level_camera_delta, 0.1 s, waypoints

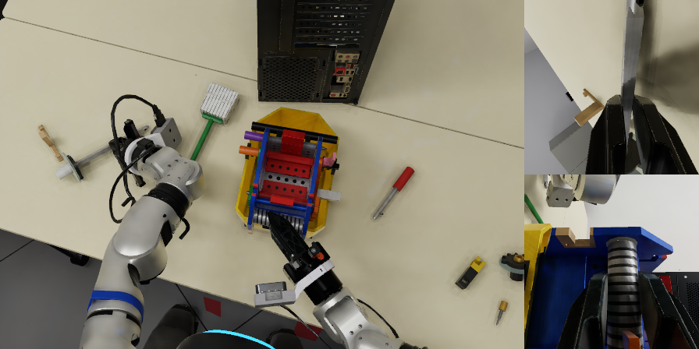R 16 774 195, -59 -2 81, 0 -100 -2, 21. L -265 922 370, -67 59 44, 28 75 -60, 8. Camera 942, 0 95 32, 100 0 0

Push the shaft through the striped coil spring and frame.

R500500500500498500479 L500500500500500500512
